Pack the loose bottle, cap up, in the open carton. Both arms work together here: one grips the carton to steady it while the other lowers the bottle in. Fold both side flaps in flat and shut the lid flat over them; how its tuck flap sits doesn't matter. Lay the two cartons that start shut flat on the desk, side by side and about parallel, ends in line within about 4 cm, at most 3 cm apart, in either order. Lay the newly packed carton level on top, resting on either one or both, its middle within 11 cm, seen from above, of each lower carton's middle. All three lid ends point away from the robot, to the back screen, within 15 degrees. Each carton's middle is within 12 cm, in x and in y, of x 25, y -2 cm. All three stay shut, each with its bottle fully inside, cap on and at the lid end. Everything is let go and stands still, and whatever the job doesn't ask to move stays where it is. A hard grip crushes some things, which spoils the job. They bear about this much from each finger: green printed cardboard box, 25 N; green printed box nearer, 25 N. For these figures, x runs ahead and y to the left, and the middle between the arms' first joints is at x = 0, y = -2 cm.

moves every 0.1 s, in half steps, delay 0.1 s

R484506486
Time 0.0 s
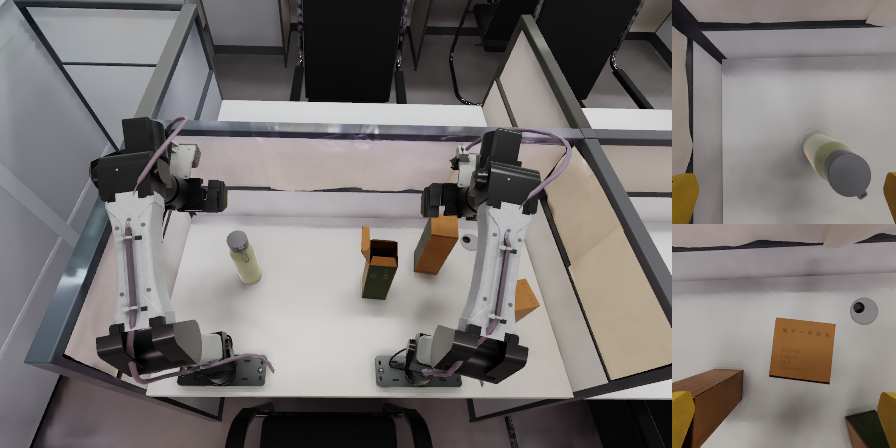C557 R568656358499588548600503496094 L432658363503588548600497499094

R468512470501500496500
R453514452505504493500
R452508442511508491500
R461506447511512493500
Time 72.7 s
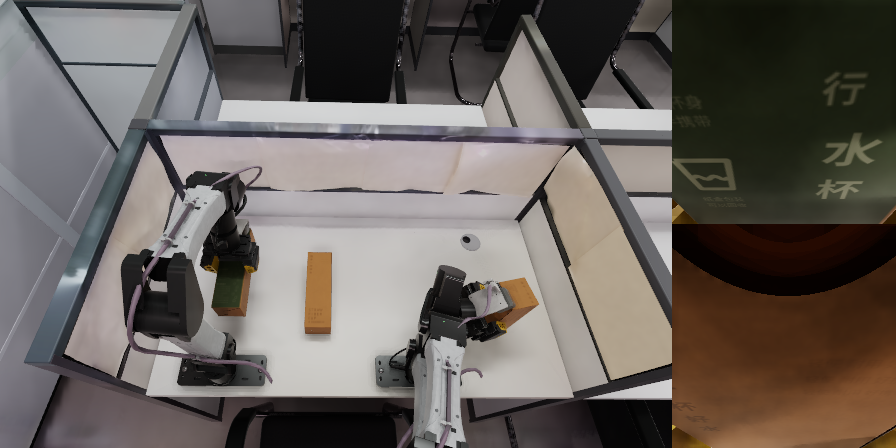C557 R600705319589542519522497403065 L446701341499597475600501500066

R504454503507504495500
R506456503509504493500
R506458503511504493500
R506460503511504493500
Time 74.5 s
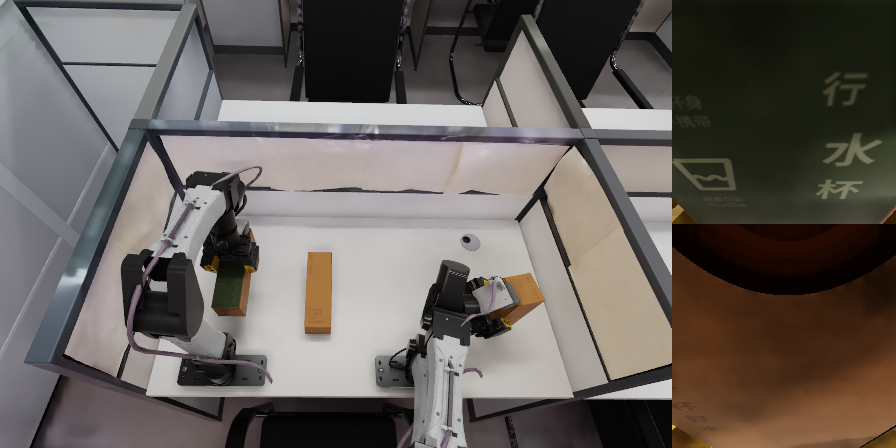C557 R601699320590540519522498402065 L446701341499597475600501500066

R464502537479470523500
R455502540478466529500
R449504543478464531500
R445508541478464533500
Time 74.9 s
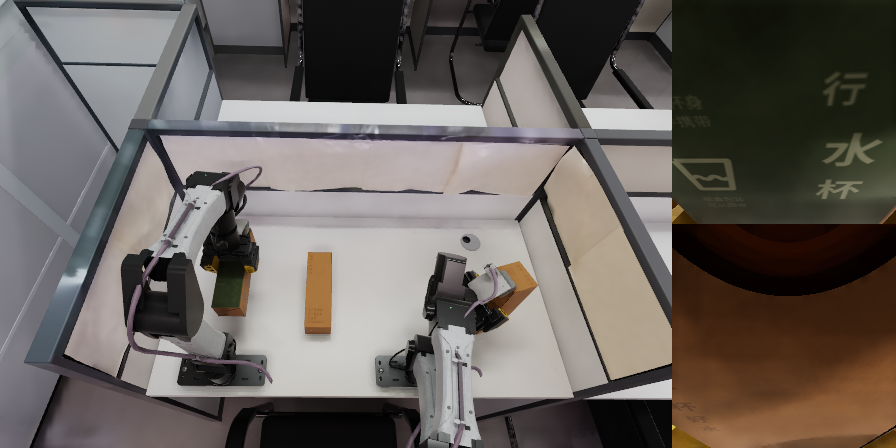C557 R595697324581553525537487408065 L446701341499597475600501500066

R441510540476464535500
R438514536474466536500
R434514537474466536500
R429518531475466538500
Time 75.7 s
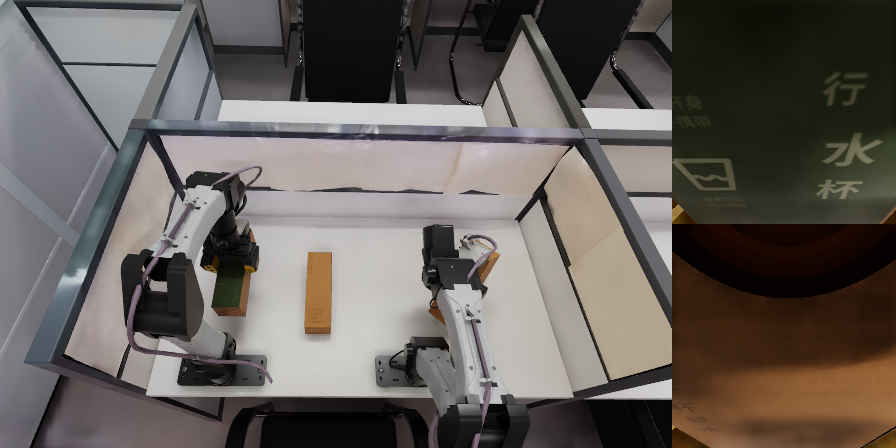C557 R577697334549583527570481431065 L446701341499597475600501500066

R415528517467468539500
R413530513467468539500
R412532507465468539500
R410530504465468539500
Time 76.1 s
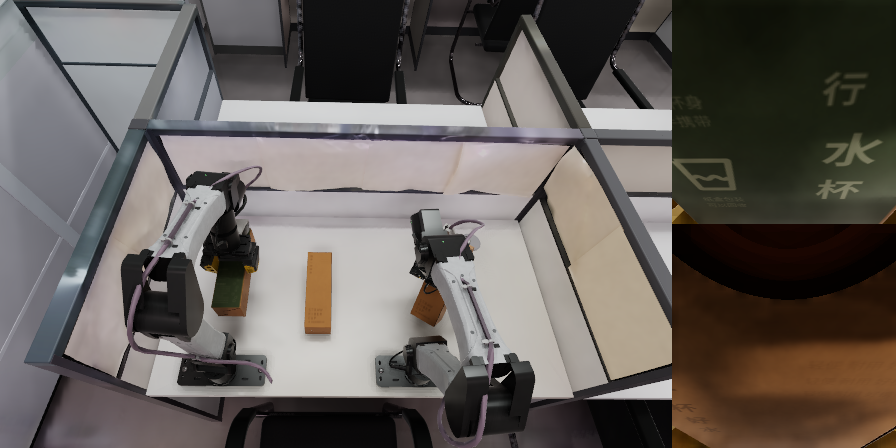C557 R566700338533593518582481446065 L446701341499597475600501500066

R407530502463468539500
R407530500461466539500
R407530496461466541500
R404528492461466541500
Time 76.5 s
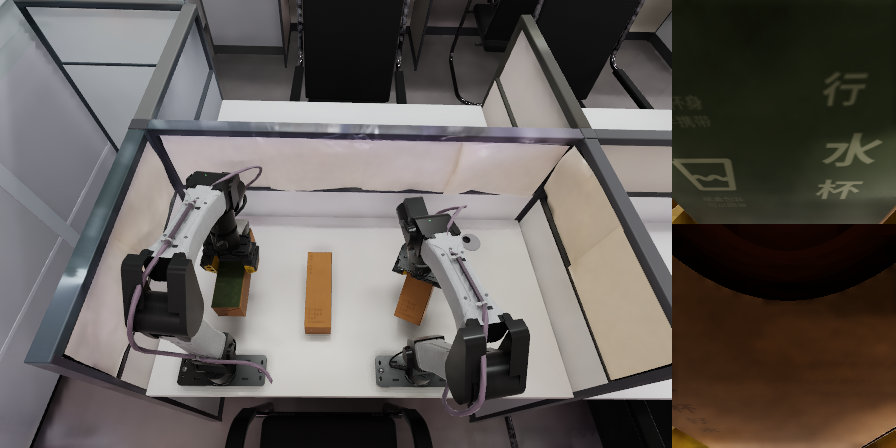C557 R555703341518598506591486461065 L446701341499597475600501500066

R402526490459466542500
R401528486459466542500
R401528484459466542500
R401528481457468544500
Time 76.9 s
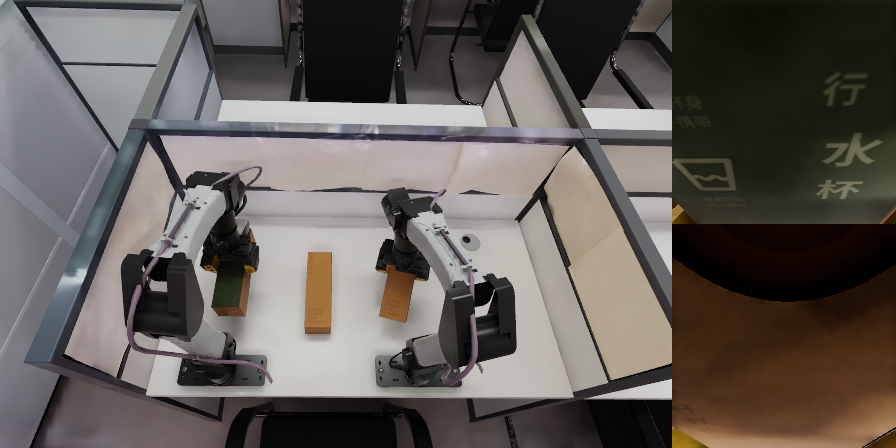C557 R545706343506600493597492476065 L446701341499597475600501500066

R398528479457468544500
R396530475458470546500
R400528473459472544500
R418520470465480539500
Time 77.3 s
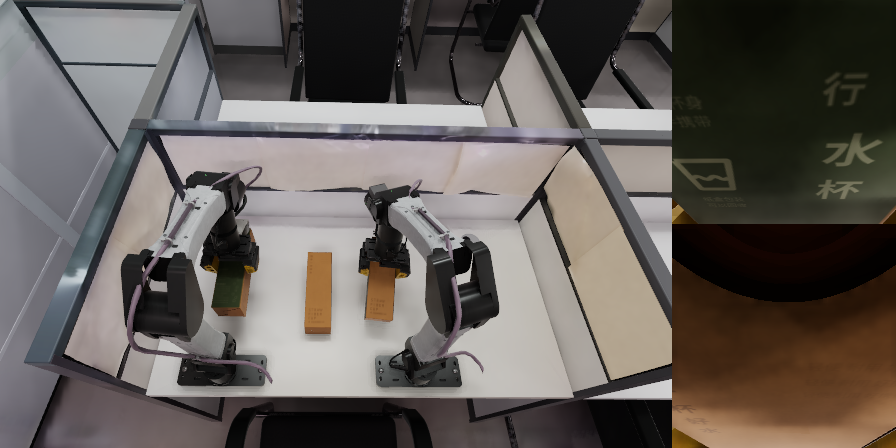C557 R533711344496597478600503492065 L446701341499597475600501500066

R429518469468486534500
R437518468472490530500
R441518467473492528500
R446518469477494525500
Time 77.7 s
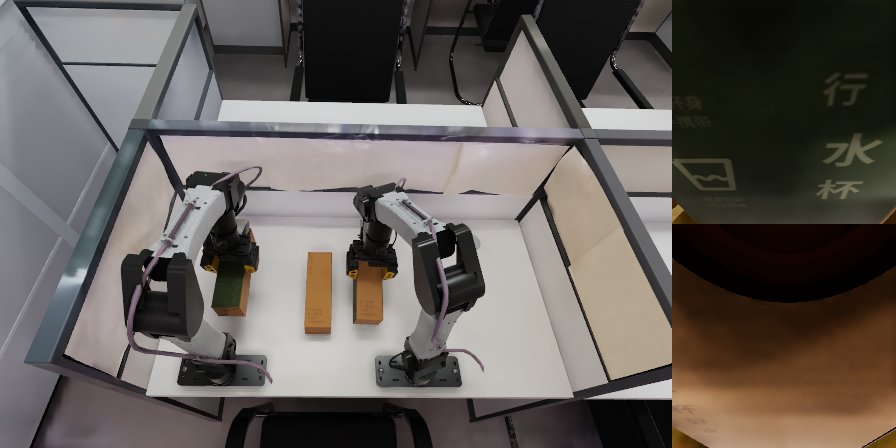C557 R527715343490594469600510498065 L446701341499597475600501500066

R450514474479496525500
R454510474479496523500
R460512475482498520500
R463512479484502520500
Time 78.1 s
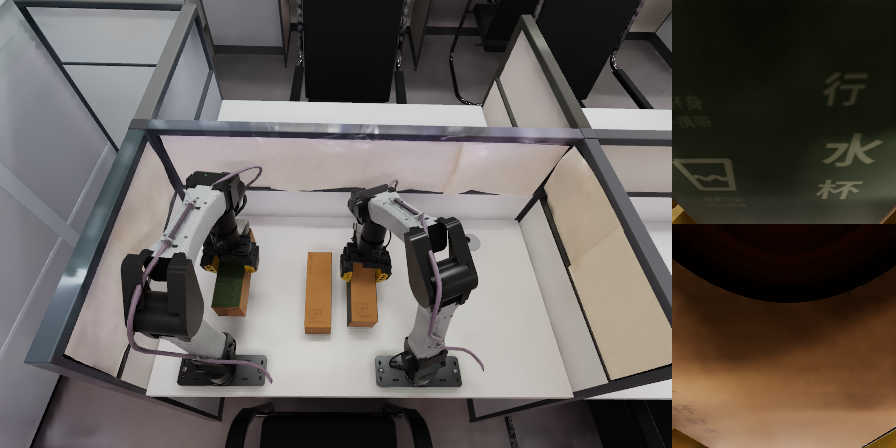C557 R523717344487594467599514501065 L446701341499597475600501500066

R467514478484504520500
R470514472482504518500
R474512469482504516500
R477508465480504515500
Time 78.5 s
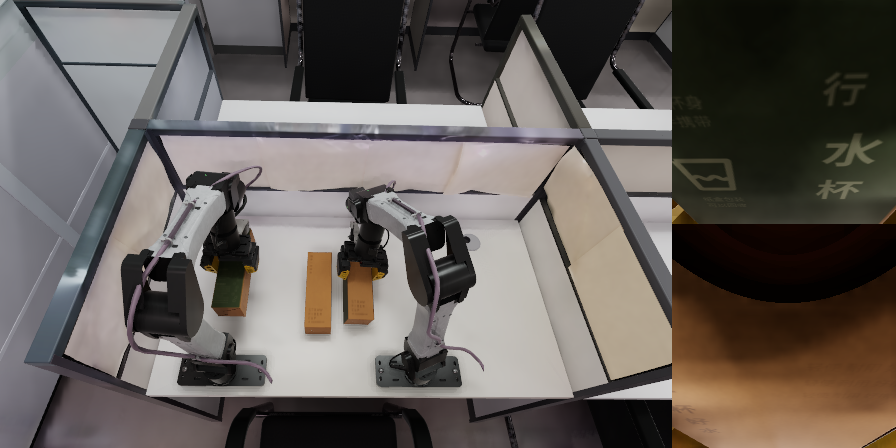C557 R522718346485594469599516501065 L446701341499597475600501500066

R479508462479502513500
R479508462479502513500
R479508462480504515500
R479506464479502513500
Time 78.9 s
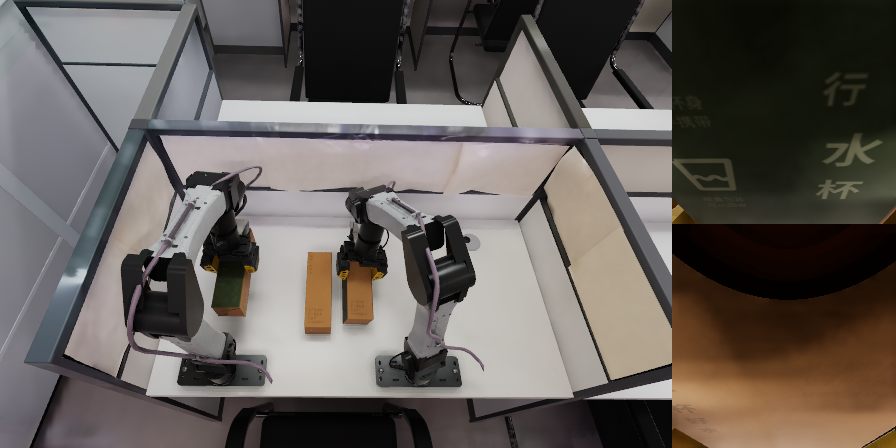C557 R522719345484593467599517500065 L446701341499597475600501500066

R484504470483502510500
R487500479489502509500
R492498487495502507500
R495496493
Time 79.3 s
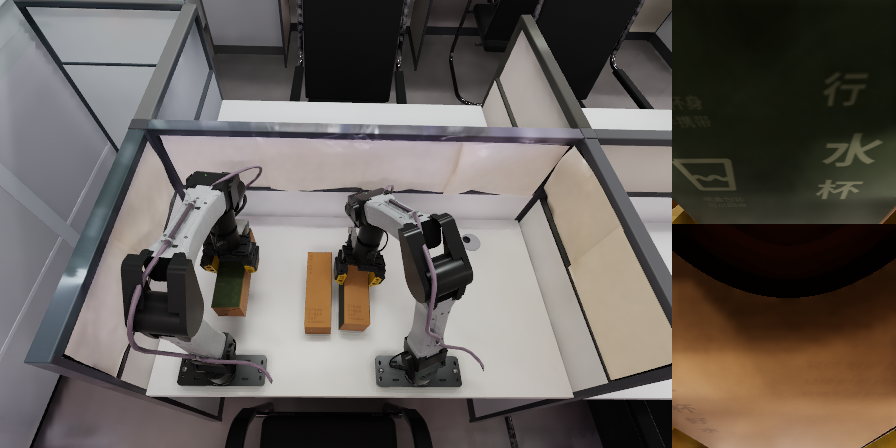C557 R520719342480590461598521498065 L446701341499597475600501500066

R498496498
hold
hold
R500496502502500500514
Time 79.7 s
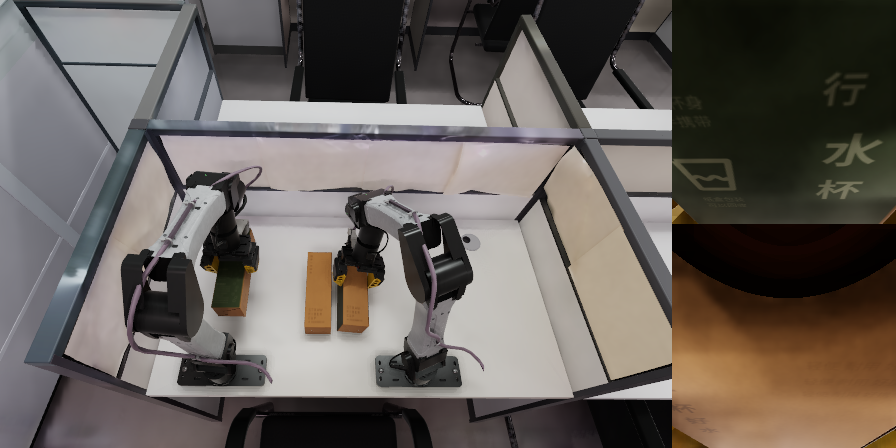C557 R519719341479589460598522497068 L446701341499597475600501500066

R500496502502500500506
R501498506
R503498506
R504476514508500499500
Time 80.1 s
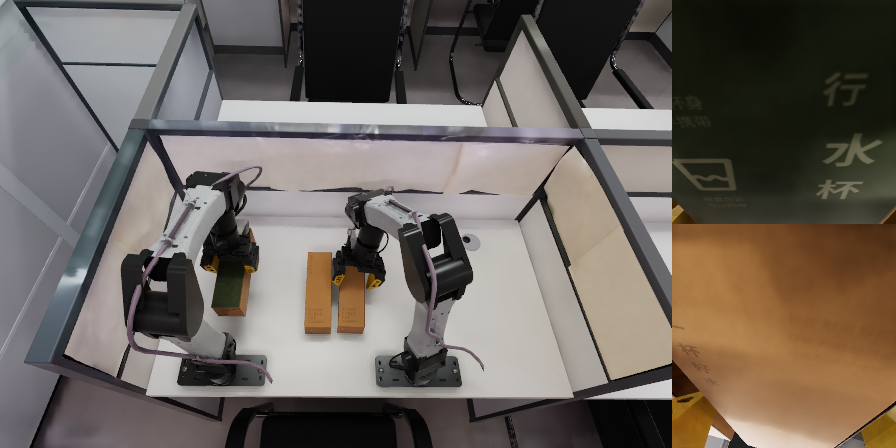C557 R519719341478589460597523497072 L446701341499597475600501500066

R505452522512500500500
R517440526516504502522
R528440531521506503522
R553450519522506501510
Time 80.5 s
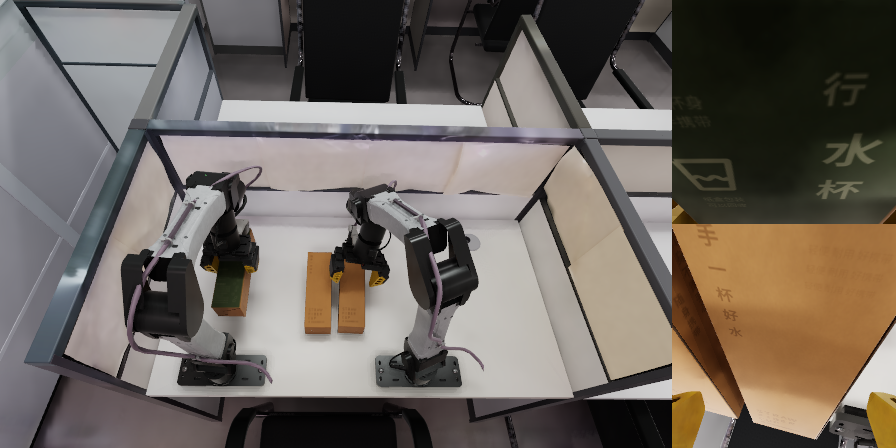C557 R521710341475590464597525496093 L446701341499597475600501500066

R572460515524506501500
R577468506524504499500
R584474497522504497500
R584474497524504497500
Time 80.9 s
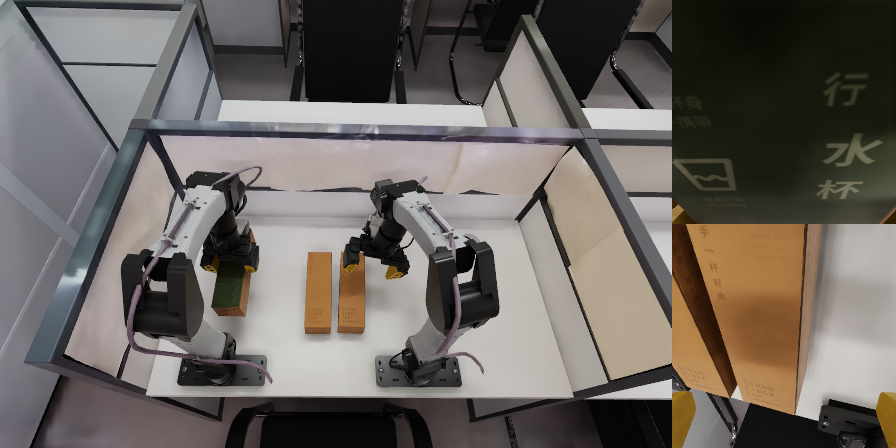C557 R532702342471593479596529495093 L446701341499597475600501500066

R587472499526504497500
R599460501532504496500
R611452504536504497500
R587468503528498496500
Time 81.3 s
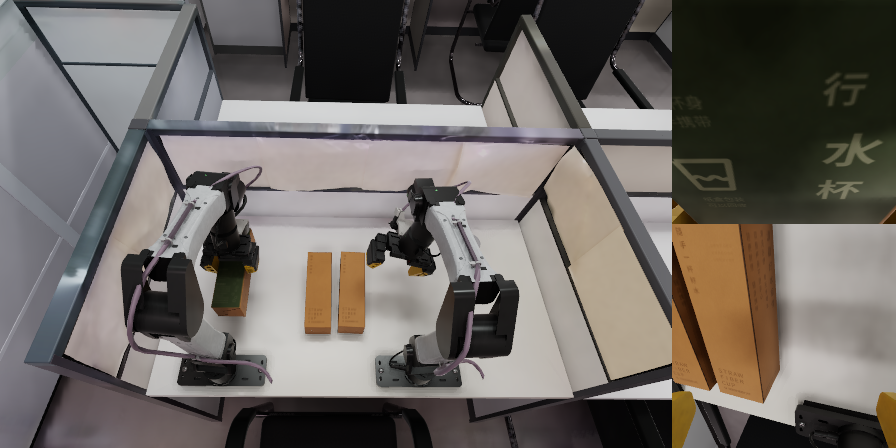C557 R545695342469595496595531492093 L446701341499597475600501500066

R553484503516492496500
R531496502508490497500
R529496504506494499500
R527494505506496499500
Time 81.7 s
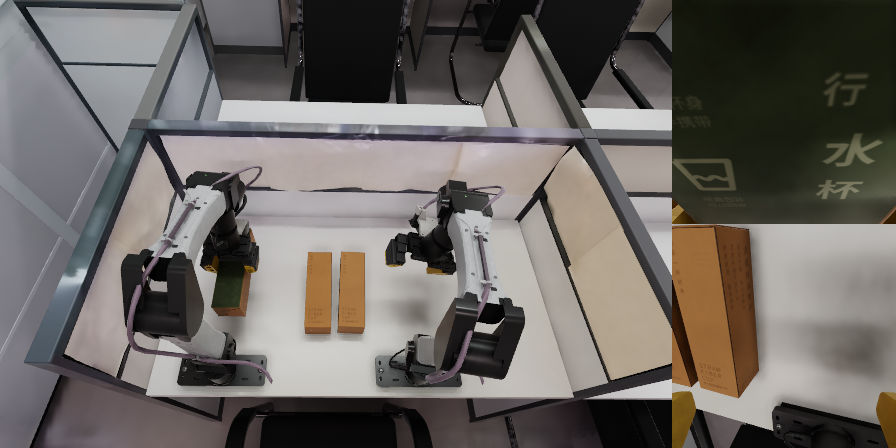C557 R552693341469595502595531497093 L446701341499597475600501500066

R521494505
R515494506
R511494507
R509494509
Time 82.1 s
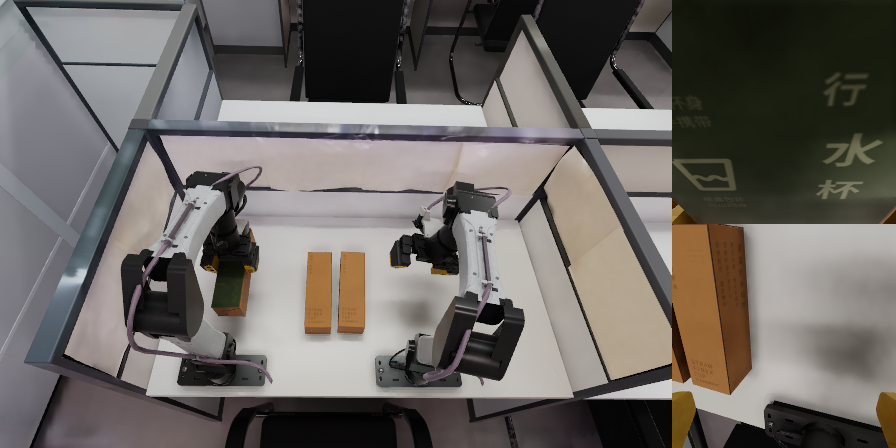C557 R553693341469595502595531499093 L446701341499597475600501500066

R509494509
R507494509
R507494507
R505496507
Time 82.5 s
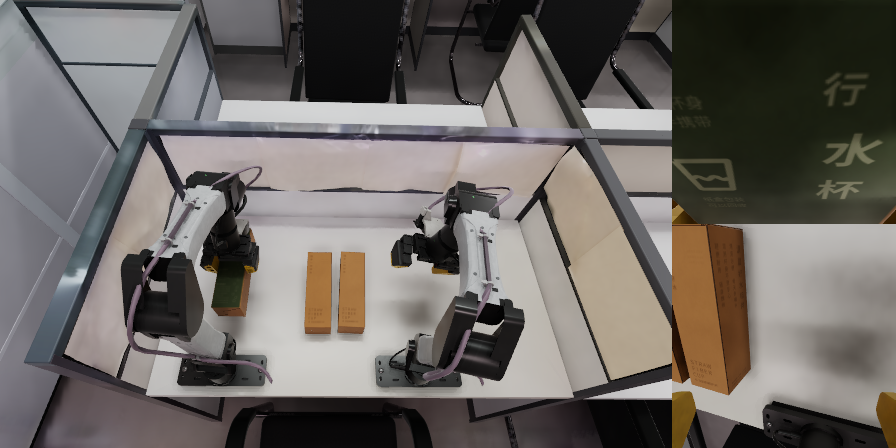C557 R554693341469595503595531499093 L446701341499597475600501500066

R503498506
hold
hold
hold
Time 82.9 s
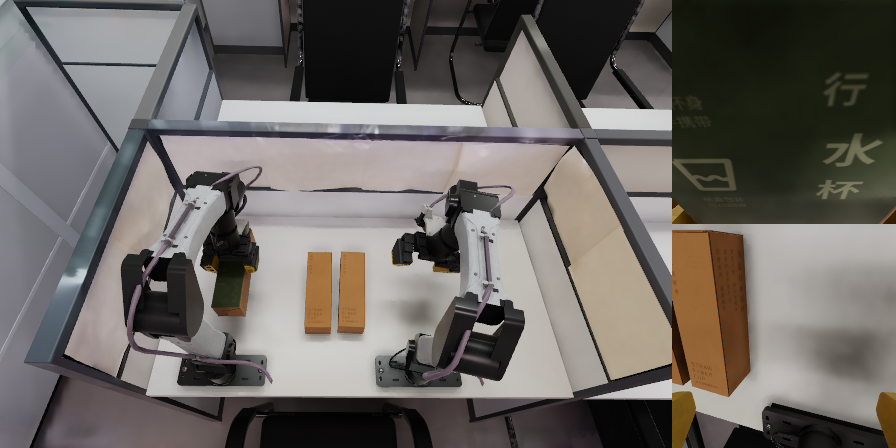C557 R554692342469595504595531499093 L446701341499597475600501500066

hold
hold
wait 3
L526500501498504500500
L551498502498506500500
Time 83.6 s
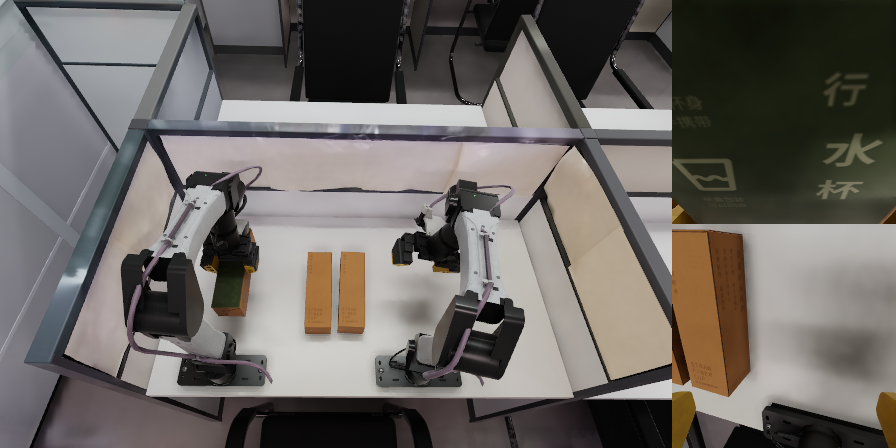C557 R554693342469595503595531499093 L448701341498597475600501498066

L575498502
L587496505498500498500
L592496508498494498500
L594496506498492498500
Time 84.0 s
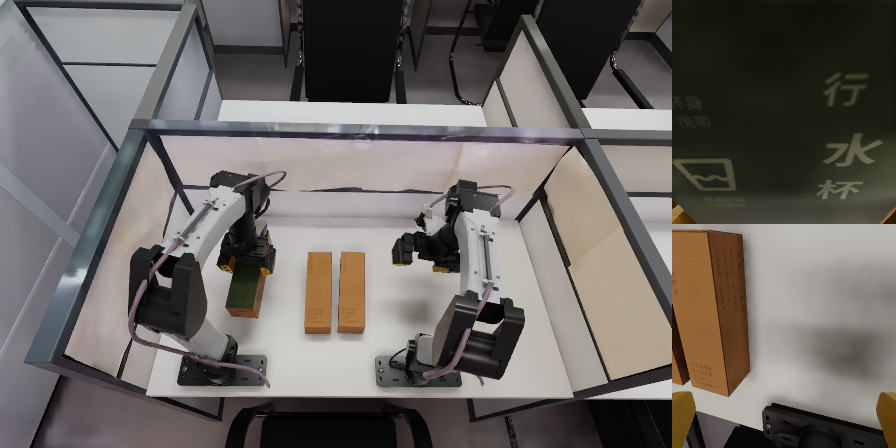C557 R554693342469595503595531499093 L459701341497597475600502492066

L595496504496490501500
L597496502496490501500
L569498503498490498500
L568498499498490498500
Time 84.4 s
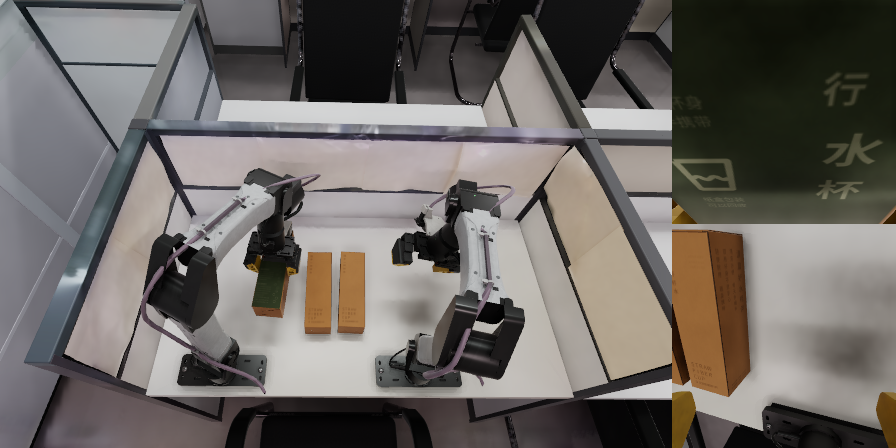C557 R554693342469595503595531499093 L474701341496596474600502493066

L577498500500490500500
L595498500500492500500
L572500499498492498500
L572502499500492498500
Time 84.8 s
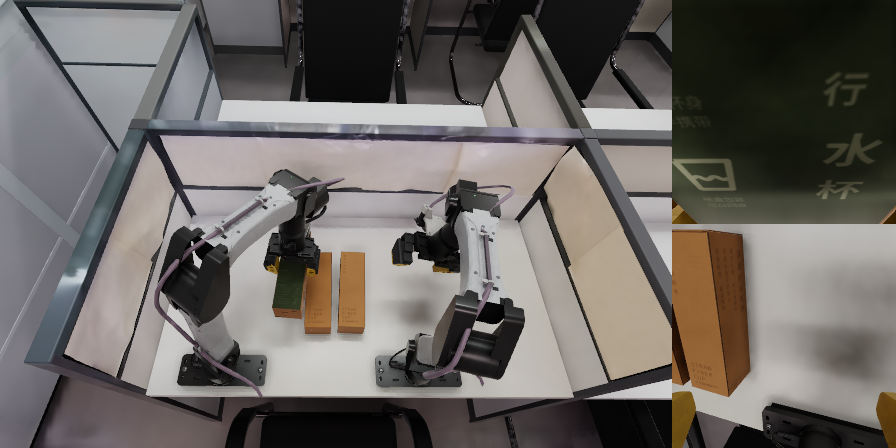C557 R554693342469595503595531499093 L485701340496596474600503493066

L580502498500492498500
L592502496502494498500
L572502497500492498500
L564506498501492496500
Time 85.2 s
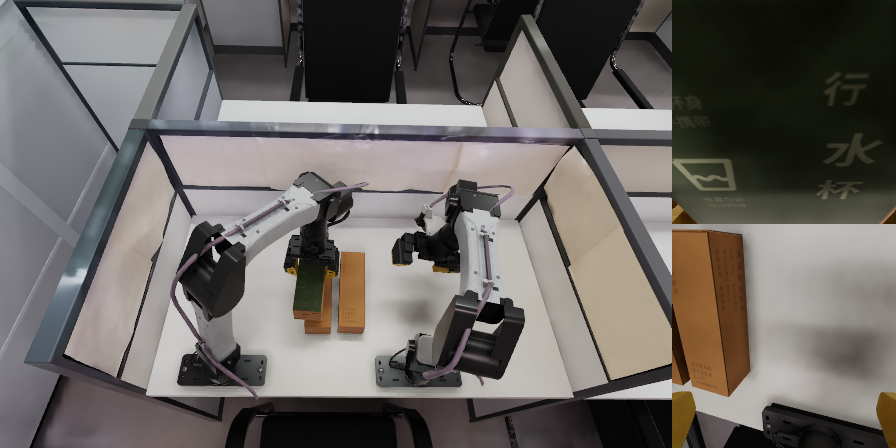C557 R554693342469595503595531499093 L495701339495597475600503493066

L558510499501492496500
L558512499501494496500
L554512497499494496500
L548510498
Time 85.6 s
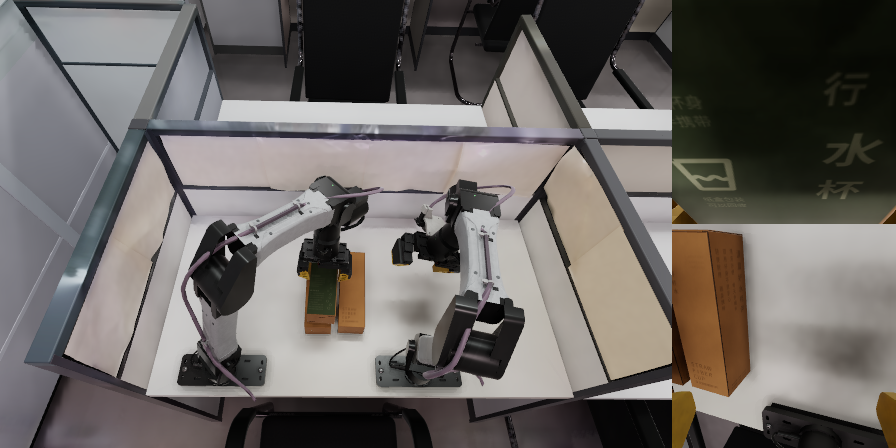C557 R554693342469595503595531499093 L502703338495597475600504495066

L538506501
L529508504
L523512507
L519518508501496496500
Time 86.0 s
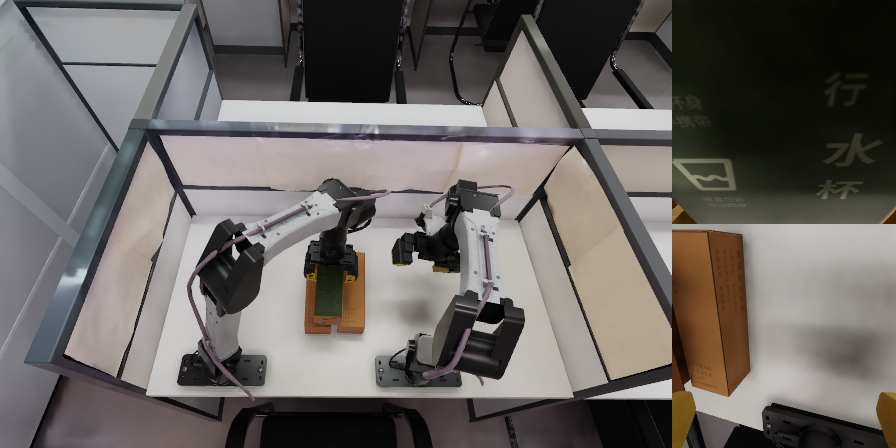C557 R554693342469595503595531499093 L504704338496597475600503496066

L517522508
L511526505498494500500
L506524499496496502500
L503522496494496503500
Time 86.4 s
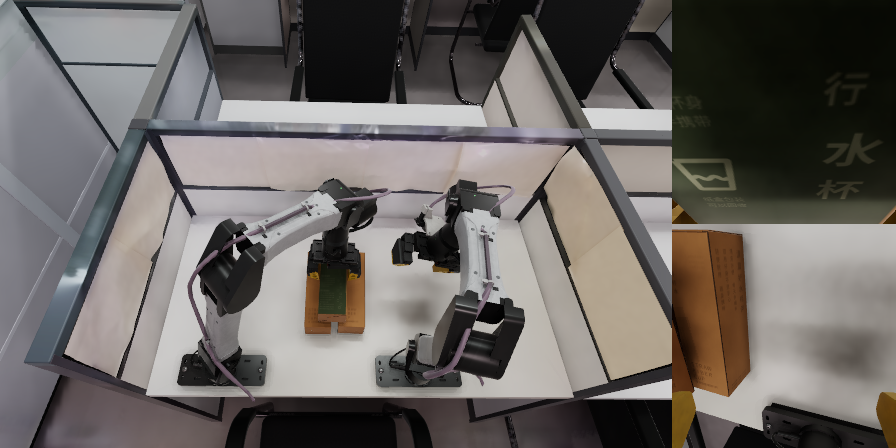C557 R554693342469595503595531499093 L505705339498597477600501497066

L503518496
L506516497
L506516497
L506516497
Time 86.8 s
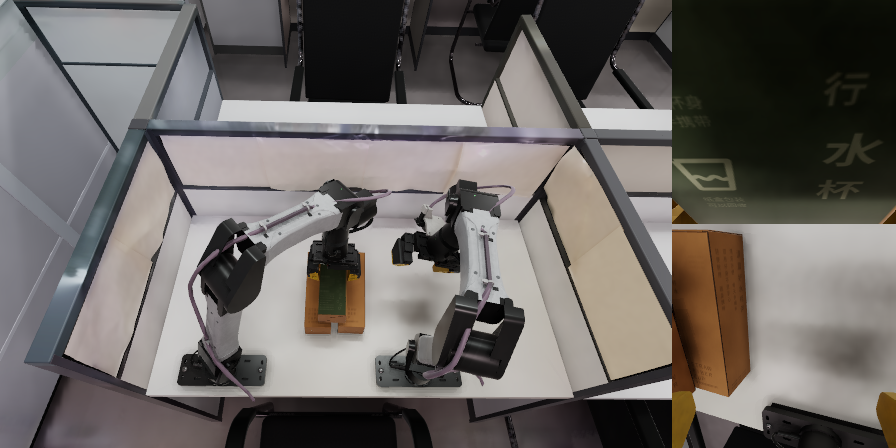C557 R554693342469595503595531499093 L506706339498597476600502498066

L505512495
L501506496
hold
hold
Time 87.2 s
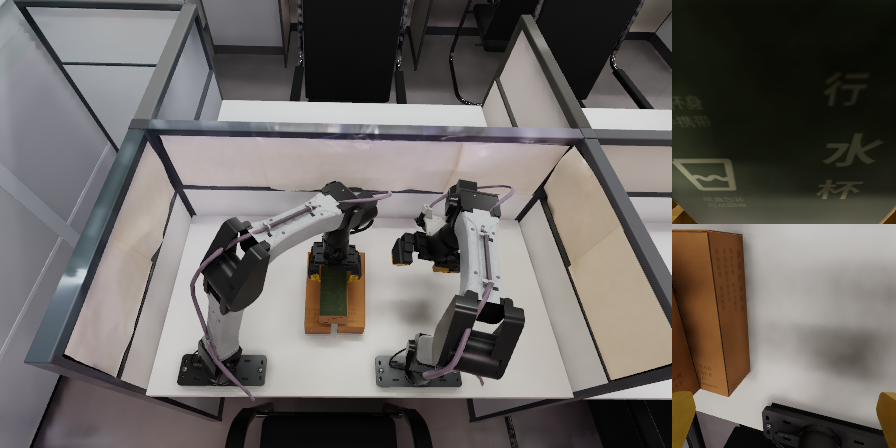C557 R554693342469595503595531499093 L506707339498597475600502499066

hold
L500500500500500500521
L500496500500500500521
L500498502502500500511
